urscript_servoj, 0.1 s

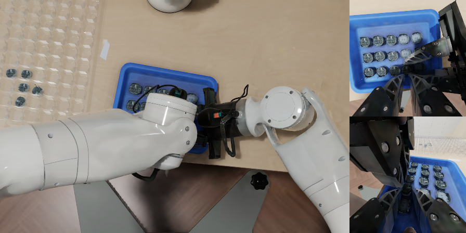R joints -51 -64 34 -59 16 -5 66, 423 3 16, -10 81 -58, 99 12 0, 27. L joints 1 -71 30 -89 -156 23 52, 409 16 39, 11 -4 -99, -22 -98 2, 8. Camera 296 19 869, 18 -1 -98, 5 -100 2
servoj([-0.8814, -1.1123, 0.6008, -1.0212, 0.2774, -0.0870, 1.1468]) # right
rq_move(175) # right
servoj([0.0134, -1.2469, 0.5162, -1.5502, -2.7148, 0.3992, 0.9081]) # left
rq_move(231) # left

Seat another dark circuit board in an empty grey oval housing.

rq_move(191) # right
servoj([0.0213, -1.2501, 0.5193, -1.5432, -2.7079, 0.3964, 0.9022]) # left
rq_move(243) # left
